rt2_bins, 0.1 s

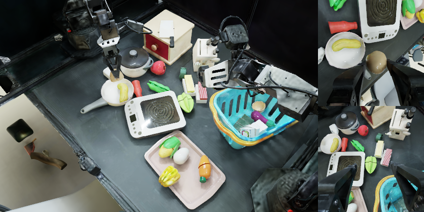R 60 -104 219, 24 74 -63, 90 -41 -15, 60. L -93 134 152, -13 -47 -87, -45 -76 47, 38. Camera -391 -363 772, 40 41 -82, 71 -70 -1

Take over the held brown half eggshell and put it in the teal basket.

0 124 131 132 129 125 134 0 134 120 134 122 132 135 124
